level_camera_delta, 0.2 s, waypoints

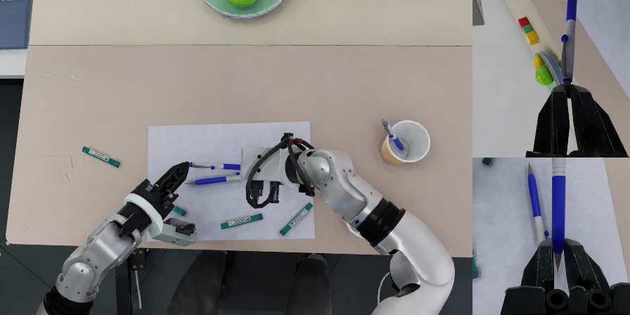R -16 813 129, -70 71 11, 5 -11 99, 9. L -121 749 119, 54 43 72, -48 86 -14, 5. Camera 864, -5 98 18, 100 5 0

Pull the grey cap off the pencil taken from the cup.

R502498499500500499498 L500500500500500499497
